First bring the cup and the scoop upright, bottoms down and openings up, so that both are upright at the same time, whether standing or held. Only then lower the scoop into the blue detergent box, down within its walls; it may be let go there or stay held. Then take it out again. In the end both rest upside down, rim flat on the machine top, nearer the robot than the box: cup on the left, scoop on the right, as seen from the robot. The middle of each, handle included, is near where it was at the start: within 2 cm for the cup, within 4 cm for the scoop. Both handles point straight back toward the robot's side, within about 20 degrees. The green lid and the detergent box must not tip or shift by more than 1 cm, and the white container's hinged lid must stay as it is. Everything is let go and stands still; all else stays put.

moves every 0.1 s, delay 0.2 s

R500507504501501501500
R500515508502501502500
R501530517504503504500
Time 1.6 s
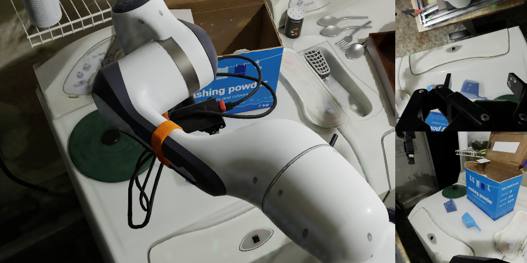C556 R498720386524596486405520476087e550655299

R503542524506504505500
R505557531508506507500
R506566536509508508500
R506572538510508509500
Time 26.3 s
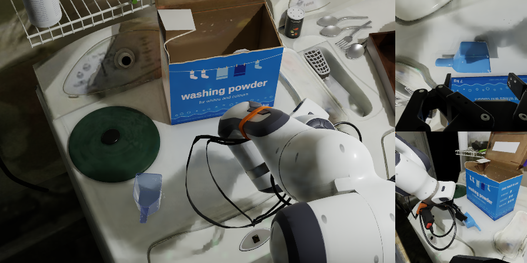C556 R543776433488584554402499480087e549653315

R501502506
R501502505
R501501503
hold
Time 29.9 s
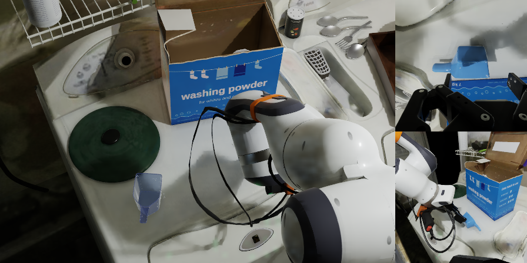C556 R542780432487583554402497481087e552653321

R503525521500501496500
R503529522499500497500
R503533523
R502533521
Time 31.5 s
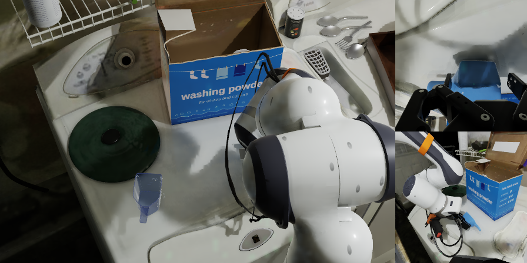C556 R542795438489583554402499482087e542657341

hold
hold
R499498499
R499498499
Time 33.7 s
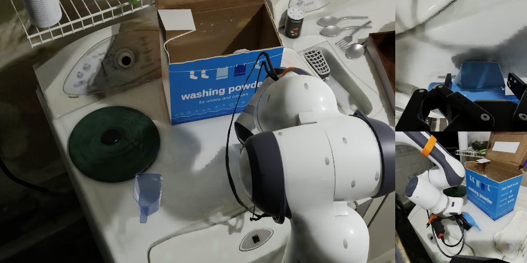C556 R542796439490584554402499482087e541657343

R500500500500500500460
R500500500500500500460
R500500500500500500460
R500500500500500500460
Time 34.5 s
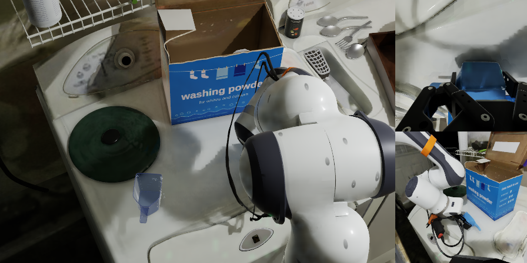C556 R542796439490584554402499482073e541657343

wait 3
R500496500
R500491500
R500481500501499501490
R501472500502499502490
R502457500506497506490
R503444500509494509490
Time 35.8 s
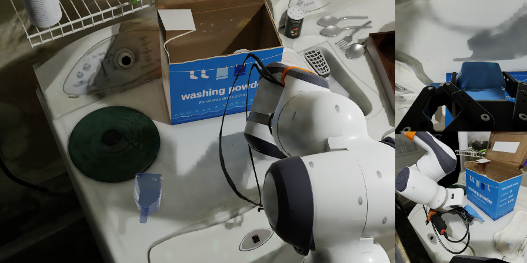C556 R543779443478576561404495472073e549654327

R508402494533483526490
R507402495535484524490
R507405496536485522490
R508408498536487521490
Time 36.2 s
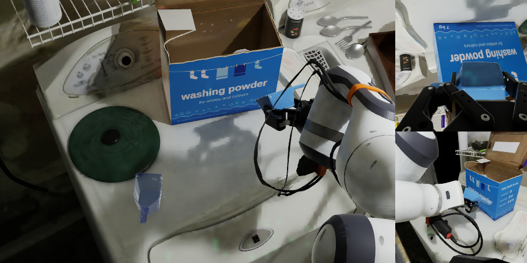C556 R545751444451546574413483454072e562656304

R509412499535489519490
R512413503535491519490
R500500500500500500490
R500500500500500500490
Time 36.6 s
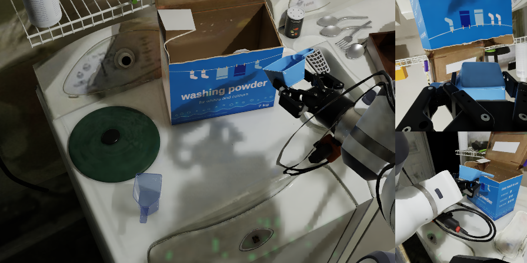C556 R546725443437509577422484439072e568660292

R501508500497501499490
R502506501
R503504502
R504504502
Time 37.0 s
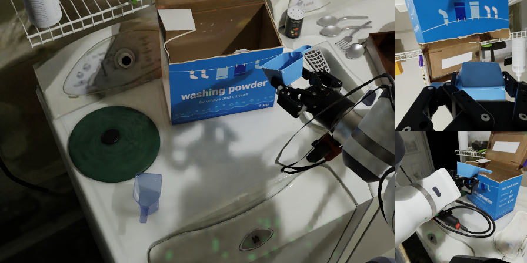C556 R544723442436506577423485438072e568661291

R504504502
R505498503501500500490
R507492503503500502490
R509479505508499505490
R512467506513497508490
R516454508519497511490
R521448509523496513490
R524451511523496514490
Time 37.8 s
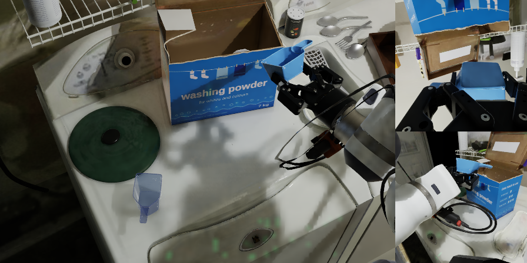C556 R544717442436499576424486436072e569661290

R500500500500500500490
R500500500500500500490
R499507499
R500505500
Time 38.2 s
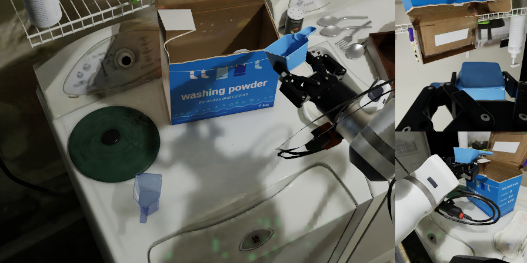C556 R544710442435490576425488435072e570662288

R501503500
R502503500
R502503500
R498501501
R494499501500500500490
R486493501502499501490
R481488502503499502490
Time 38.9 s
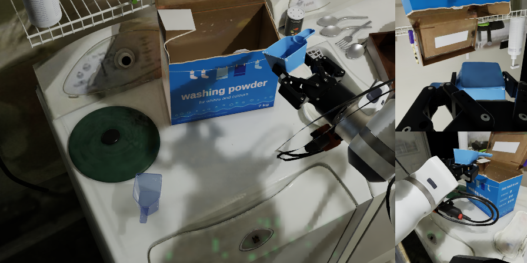C556 R543711442435491576425488434072e569662288

R473478503506499504490
R467470504509498506490
R463461506512498507490
R462455506514497509490
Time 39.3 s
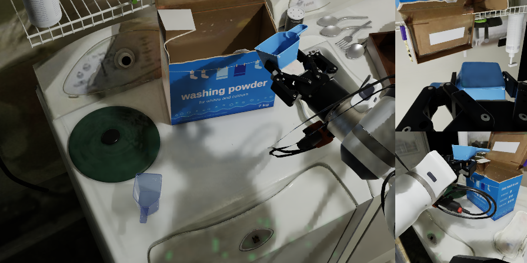C556 R538707442435488575426489434072e569662288

R466455507514497509490
R470457508514498508490
R478464509511499507490
R482470509509499505490
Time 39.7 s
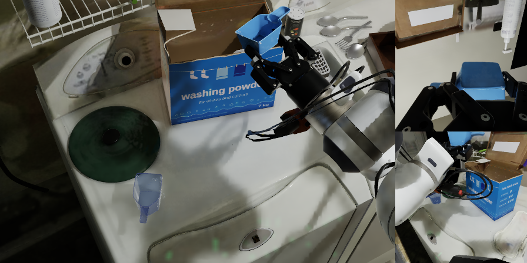C556 R527696443435474571428492431072e571663289

R489481508506499503490
R494488508504499502490
R497493508
R497495508
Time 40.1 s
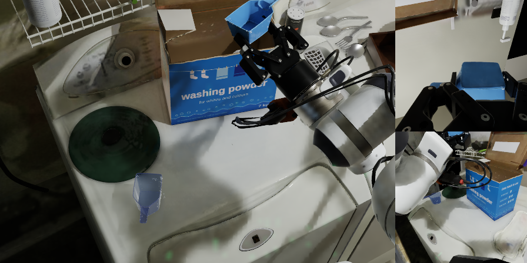C556 R523688443435465568429494430072e572663290

R497496508
R497496508
R498498508
R499500507
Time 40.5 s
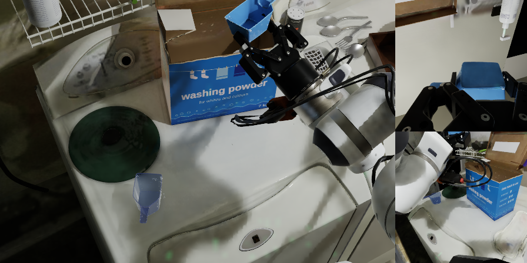C556 R522687443435464567429495429072e572662290

R500501505
R502501503
R502500500
R502499499
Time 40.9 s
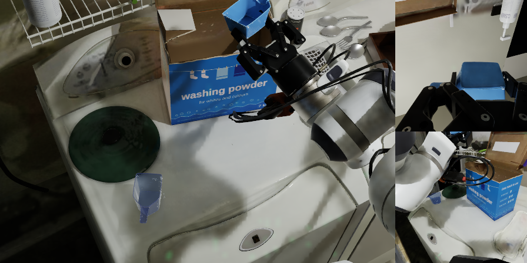C556 R521687445435464567430495429072e571661293

R501499498
R500499498
R500499497
R500499497
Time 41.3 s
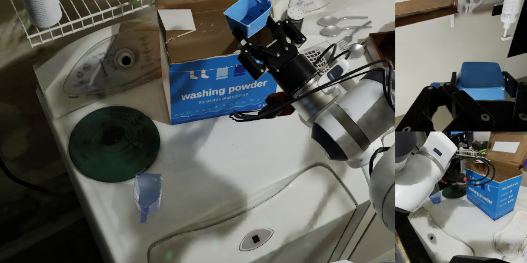C556 R522687446435463567430495429072e571661294

R500499497
R500499498
R500499498
R500499498
R500500498
R500500498
R499501498
R499502498
R499502499
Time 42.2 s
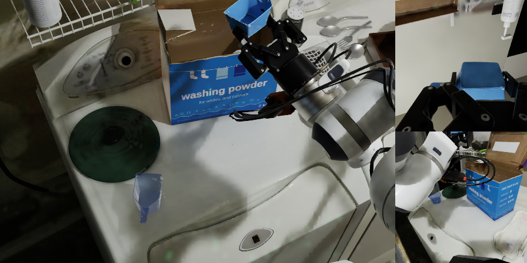C556 R522686445435463567430495429072e571661293

R499502499
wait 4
R500503504496500497490
R500505508492500495490
R499510515485500491490
R497512521479499488490
R497513527473499484490
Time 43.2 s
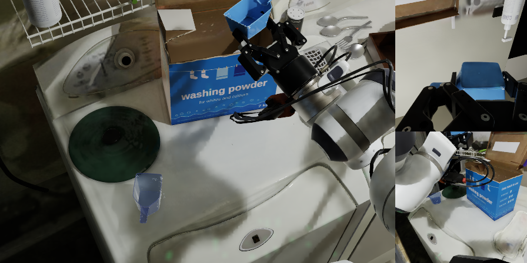C556 R522688446435466569429494430072e571661293

R498515532469500482490
R500517536469502482490
R501519539469504482490
R501522540470505483490
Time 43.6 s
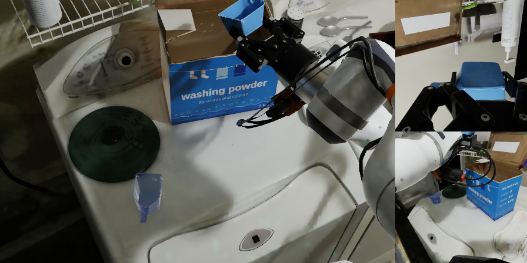C556 R520693450431493572429488431072e569661293

R501524540471506483490
R501524539472507484490
R501523539473508485490
R502523538474509485490
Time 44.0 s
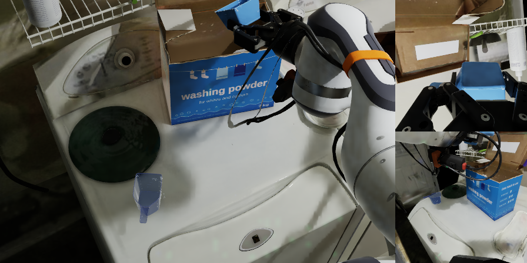C556 R520697457434525571425483436072e563657298

R502522538475509485490
R503523539475510485490
R502523539474511485490
R501525539473511485490
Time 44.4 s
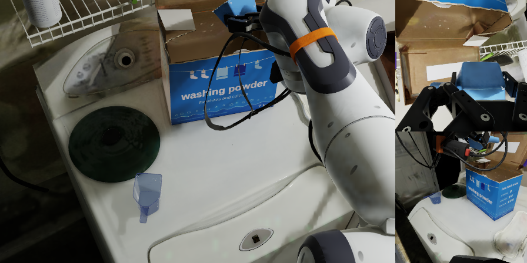C556 R520702464444551566419482444072e555654306

R501525539472512484490
R502526541471513482490
R502527543471514481490
R502531545472515481490
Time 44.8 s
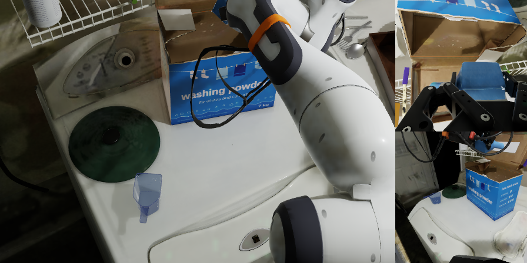C556 R519707471460574555412485456072e548653317

R503535545473515481490
R503544543475513483490
R503550540478512486490
R502559534481509490490
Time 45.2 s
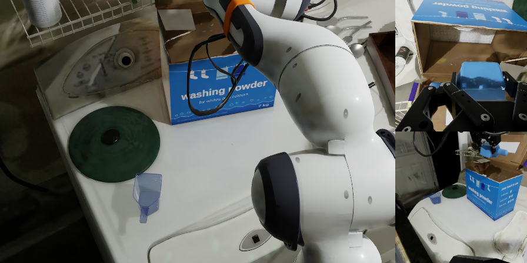C556 R519714478482591536406495467072e544655334

R501565529484507493490
R500569523487506495490
R500570518488505495490
R499569513489504496490
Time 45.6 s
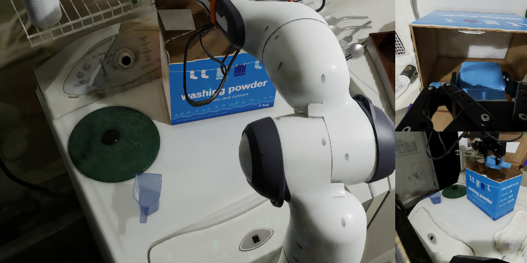C556 R519730485493598521404499473072e541661352

R498568512490504496490
R499561511492504497490
R499556511494504497490
R499545511496504498490
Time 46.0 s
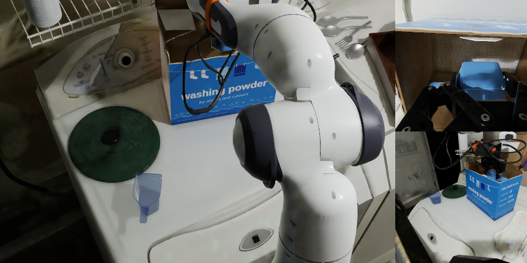C556 R519749487496599511404499473072e540666362

R499536511497504498490
R499524510499504498490
R499515510499504498490
R499510509500504498490
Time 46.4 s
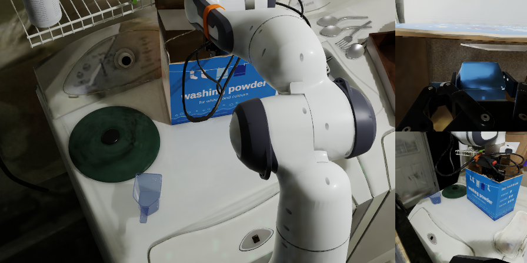C556 R519761487497600506404499473072e539670367

R499509508500504498490
R500510507500504498490
R500510507500504498490
R500510506500503499490
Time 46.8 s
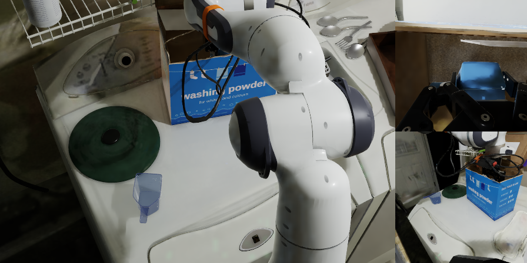C556 R519761488498600506404499474072e539671368

R499507506
R499504504
R500501502
hold
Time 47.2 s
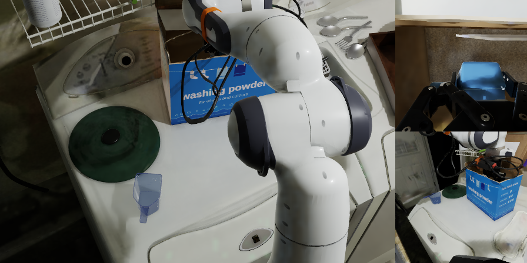C556 R519764489499600506403501476072e539672370

R501498499
R501498499
R501499498
R501499498
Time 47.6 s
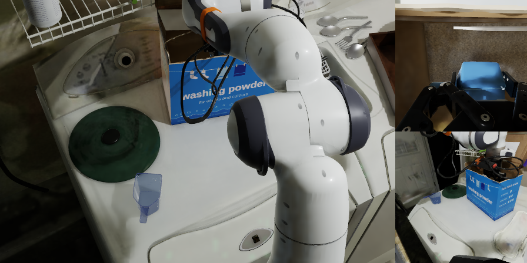C556 R519764490499600506403501477072e538673370

R501499498
R501499498
R501499498
R500499498
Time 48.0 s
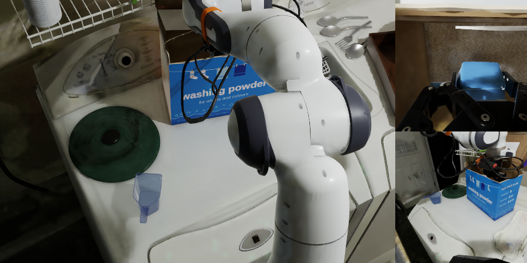C556 R519764490499600506403501477072e539672370

R500499498
R500499498
R500499498
R501499498
R501499498
R501500498
R501500498
R501501498
R500501497
R500493497
R500485497501500500490
R501469497502500501490
R501456495503500501490
R501440492505500501490
R501428490506500502490
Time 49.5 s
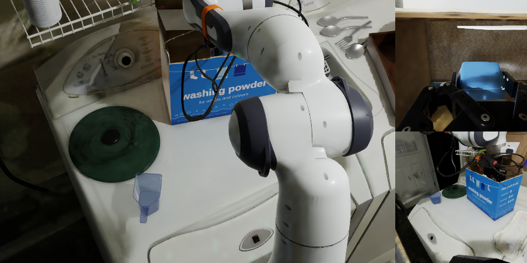C556 R519759491499600509403501477072e539671368

R502423485507500503490
R504423480508501504490
R509437467506502506490
R513451456504504508490
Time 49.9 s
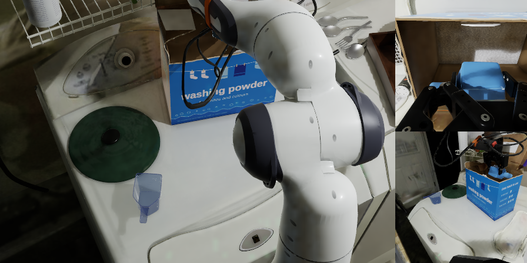C556 R520738490498598518403502478072e540665359

R521474439500506511490
R527490428497508513490
R531506420494510515490
R533515417492512516490
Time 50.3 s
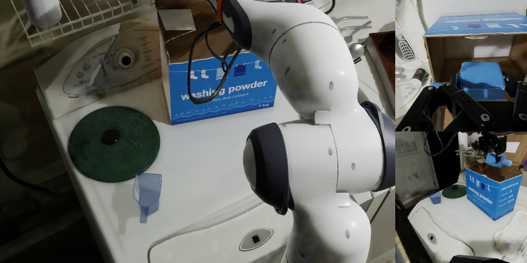C556 R525722479494597523402498483072e543658344

R528524425489515518490
R523529434487517520490
R513535453483520523490
R506539468480524525490
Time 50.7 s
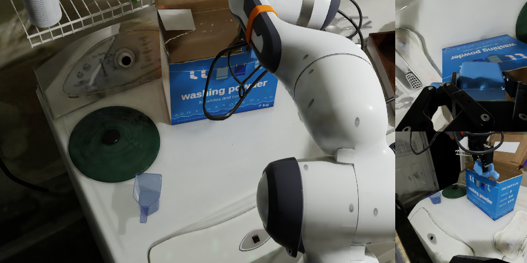C556 R536727457484597516401484497072e546654328

R500543484476527526490
R497546495473529526490
R495548503470529525490
R496550507468528524490
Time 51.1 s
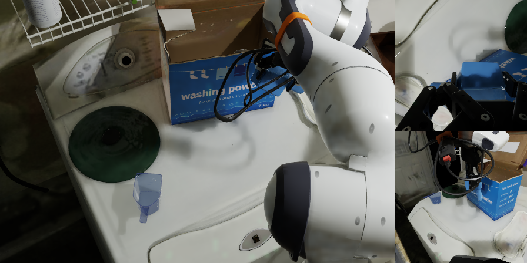C556 R540739444464593503409465523072e548653326

R497548510466527522490
R498546513464526521490
R499545515462525520490
R500545516461523519490
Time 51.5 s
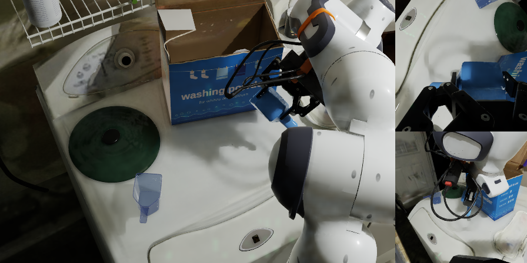C556 R540756440443581487429460558072e551657340

R501546517460521517490
R502547518460519516490
R502548518464515513490
R502548518468512511490
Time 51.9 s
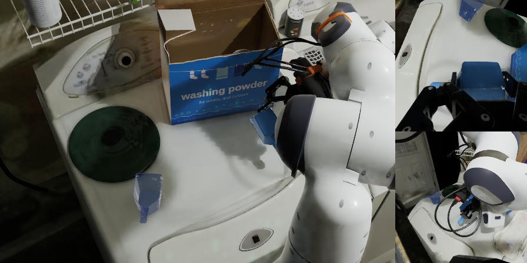C556 R539770438426563474451477584072e556665359

R501544519476509508490
R501539519482507506490
R500529519489504504490
R500521518493503503490
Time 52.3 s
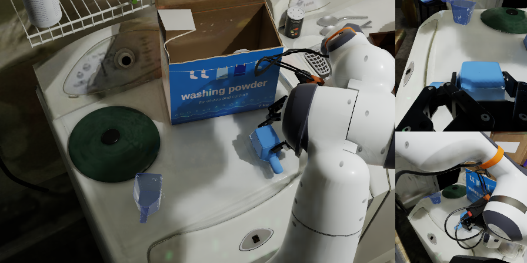C556 R540785438418547467462499593072e560678375

R499511517496503503490
R499505517497503502490
R499502516498503502490
R499502515498502502490
